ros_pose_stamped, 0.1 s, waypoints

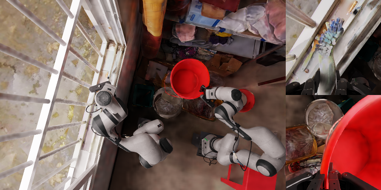R 392 -13 836, 12 30 -94, 42 85 33, 5. L 156 636 1062, 0 20 -98, 56 -82 -16, 34. Camera 138 382 2176, 9 3 -100, 22 -98 -1
right_pose: {position: {x: 0.3925, y: -0.0127, z: 0.8360}, orientation: {x: 0.223, y: 0.961, z: 0.164, w: 0.025}}
right_gripper: {position: 0.0051}
left_pose: {position: {x: 0.1557, y: 0.6364, z: 1.0622}, orientation: {x: -0.952, y: -0.289, z: -0.028, w: 0.094}}
left_gripper: {position: 0.0341}

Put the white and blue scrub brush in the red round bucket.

right_pose: {position: {x: 0.3925, y: -0.0125, z: 0.8359}, orientation: {x: 0.228, y: 0.960, z: 0.163, w: 0.024}}
right_gripper: {position: 0.0000}
left_pose: {position: {x: 0.1730, y: 0.6030, z: 1.0587}, orientation: {x: -0.951, y: -0.292, z: -0.030, w: 0.095}}
left_gripper: {position: 0.0000}
